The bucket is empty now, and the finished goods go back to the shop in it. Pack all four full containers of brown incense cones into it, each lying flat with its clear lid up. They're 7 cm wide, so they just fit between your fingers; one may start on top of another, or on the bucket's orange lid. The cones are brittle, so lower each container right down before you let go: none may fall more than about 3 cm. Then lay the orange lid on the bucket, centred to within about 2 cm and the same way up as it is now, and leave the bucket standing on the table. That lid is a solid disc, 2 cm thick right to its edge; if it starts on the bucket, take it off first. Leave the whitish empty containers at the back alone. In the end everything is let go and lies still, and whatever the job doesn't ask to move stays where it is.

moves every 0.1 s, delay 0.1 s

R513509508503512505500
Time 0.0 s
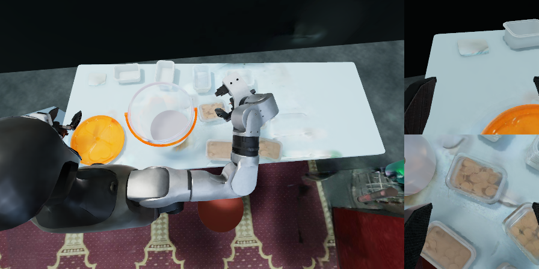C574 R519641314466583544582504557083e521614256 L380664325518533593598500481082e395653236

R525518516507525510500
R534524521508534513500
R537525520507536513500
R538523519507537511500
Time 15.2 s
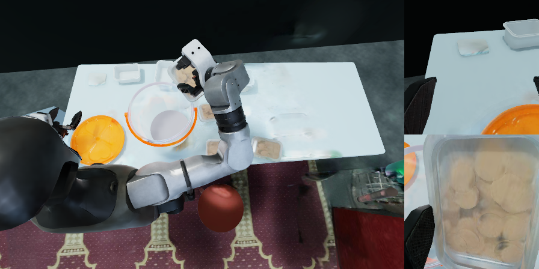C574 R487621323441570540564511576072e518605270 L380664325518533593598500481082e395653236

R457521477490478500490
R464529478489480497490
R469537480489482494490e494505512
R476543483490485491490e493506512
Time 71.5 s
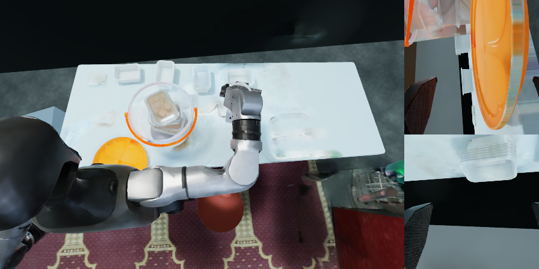C574 R534641327524581553404511527081e521601260 L413680266562514577488599492081e380631213

L500502500
L498502498498500501460
L497502498498500501460
L497502497498500501460
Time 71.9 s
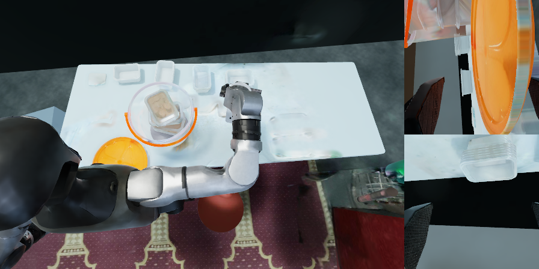C574 R534641327524581553404511527081e521601260 L414680267562514577488599491058e379631213

L498502497498499500460
L498502497498499500464
L498502497498499500480
L497504496497499501481
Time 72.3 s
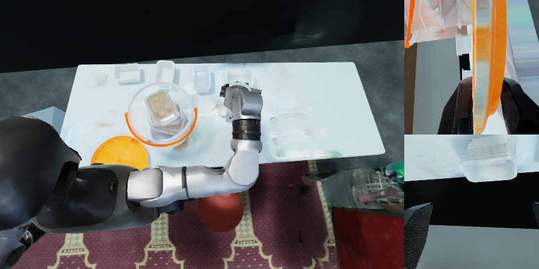C574 R534641327524581553404511527081e521601260 L414679267562513577488599492020e378631214

L497505496497499501481
L497504496498500501481
L493494499500500499490
L489483502502500497490
L483476508503499497490
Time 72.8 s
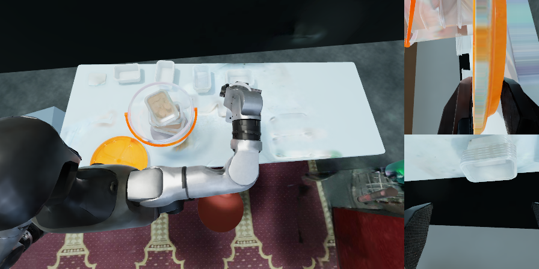C574 R534641327524581553404511527081e521601260 L413678267562514577489599492020e377630214

L480473514503499497490
L477474517503498497490
L477474518502497497490
L478467523505489489490
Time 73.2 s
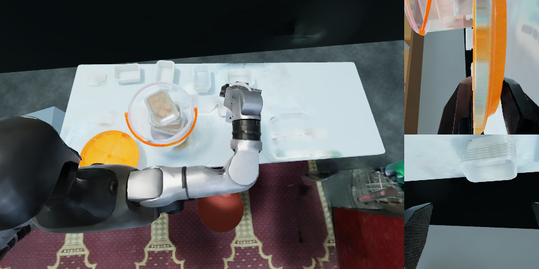C574 R534641327524581553404511527081e521601260 L407670271562510578492599494020e373625215

L478459528507483483490
L483452534510480477490
L487448536511482474490
L500447538511490476490
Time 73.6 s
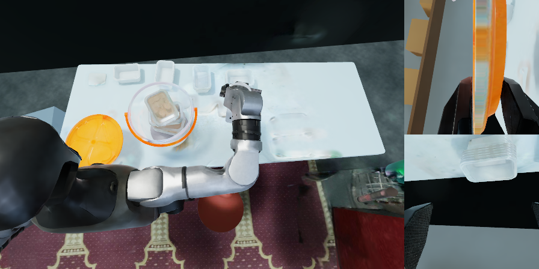C574 R534641327524581553404511527081e521601260 L400657280548493587512599501020e372623215

L511447538510497480490
L523452535509506488490
L530459532507512494490
L523473521505511498490
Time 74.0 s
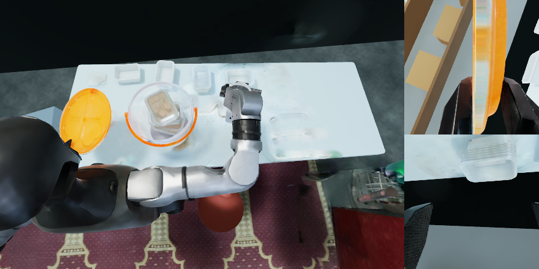C574 R534641327524581553404511527081e521601260 L405640292544476586532594510020e371625217

L514483512503507499490
L505492504
L501494503
L499495502
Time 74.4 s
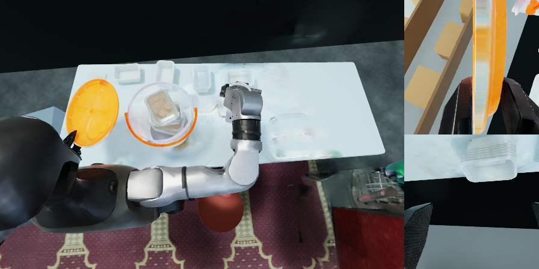C574 R534641327524581553404511527081e521601260 L411635296551474582534594509020e369627221

L499496502
L499496501
L499496501
L498495501
L498495502
L498495502
L498495502
L498496501
L498496501
L498496501
L498496501
L498496502
L516488511503511501490
L533479519505522503490
L545474522505529505490
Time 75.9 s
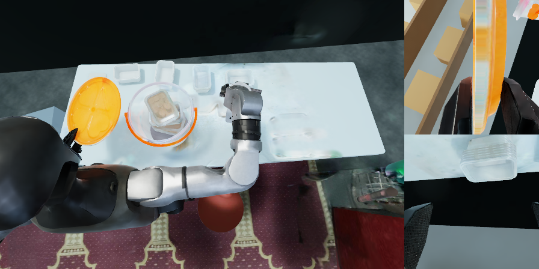C574 R534641327524581553404511527081e521601260 L414633298558473577533594509020e368628225

L544476520503529506490
L542479519502526508490
L540482518501524511490
L539485517500523514490
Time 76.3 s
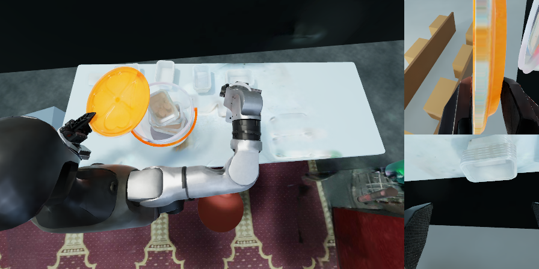C574 R534641327524581553404511527081e521601260 L433624305583475549526596505020e365631245

L538486516499522515490
L537490515498520517490
L535493515498518519490
L524496512498512515490
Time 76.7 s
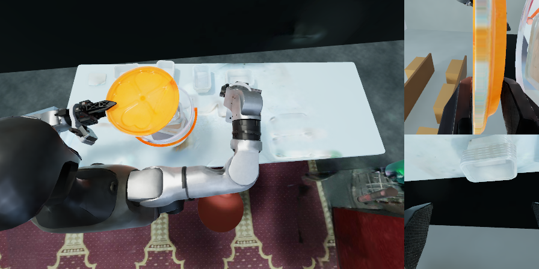C574 R534641327524581553404511527081e521601260 L449620308597494523506600502020e368629265

L514497509499507509490
L504496507499502503490
L502491506
L499489505
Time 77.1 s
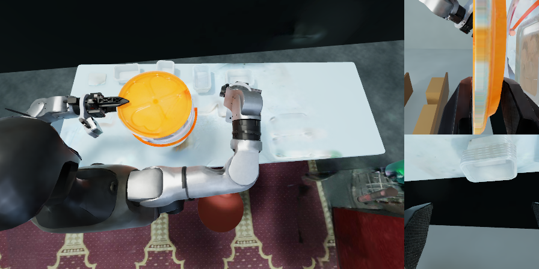C574 R534641327524581553404511527081e521601260 L455623309599507513493600499020e372626275

L499488505503499498490
L499487505503499498490
L500488505503499498490
L500487505503499498490
L499487505503499497490
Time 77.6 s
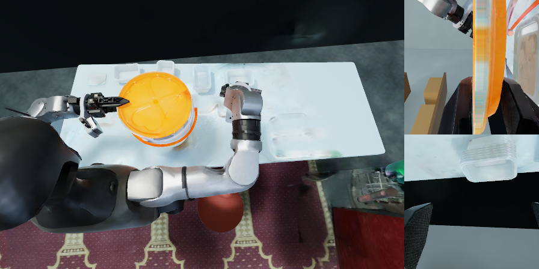C574 R534641327524581553404511527081e521601260 L455623309599508513492600499020e372626275

L499487504503499497490
L499487505503499497490
L499487505503499497490
L499488505503499497490
L499487505503499497490
L500489508504498498490
L500490511506498499490
L500497511505498500490
L500502509504498501490
L501505507503499502490
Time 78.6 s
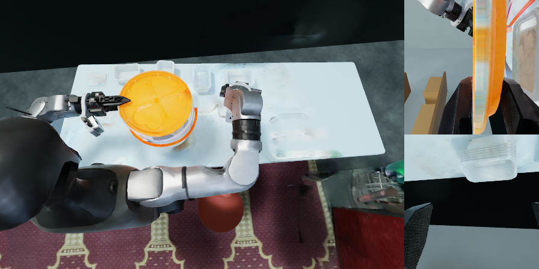C574 R534641327524581553404511527081e521601260 L455624310599509514490600500020e373627275

L500505506503499502490
L500501506503499501490
L500497506503499500490
L500494506503499499522
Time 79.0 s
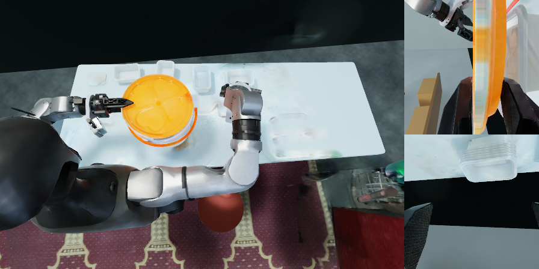C574 R534641327524581553404511527081e521601260 L456629311598514514486599501020e374627276

L500493506503499498522
L501491506502499508518
L502491506500498518500
L502489505499498525500
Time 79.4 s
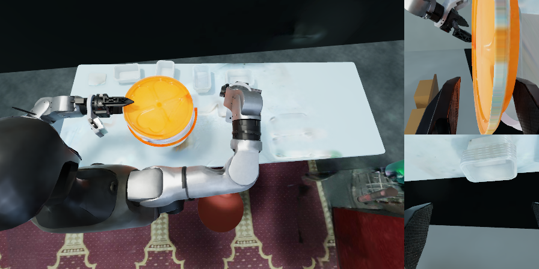C574 R534641327524581553404511527081e521601260 L456630311597521514479598501040e374626277

L503489504498498525500
L494490504498498517500
L486491503499498508500
L479491503
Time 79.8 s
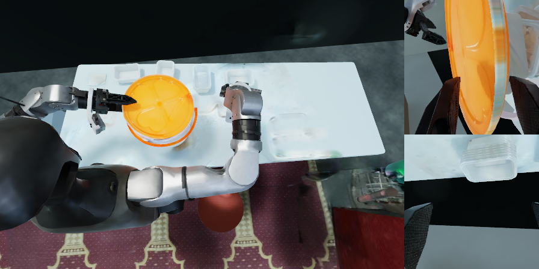C574 R534641327524581553404511527081e521601260 L455632311587548513452587498040e373617280

L479489502502499498500
L477485503503499497500
L477482503504499497500
L475476503504499497500
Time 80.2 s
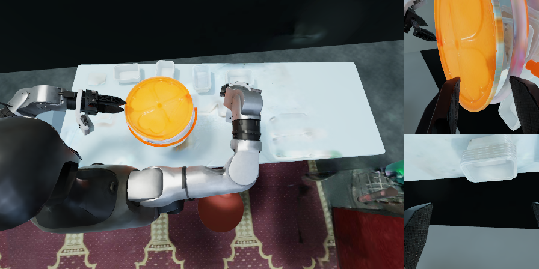C574 R534641327524581553404511527081e521601260 L448632310586550513450587497040e370616276

L474474502503499497500
L482477503503499497540
L492481504503500497540
L498484505504500497528
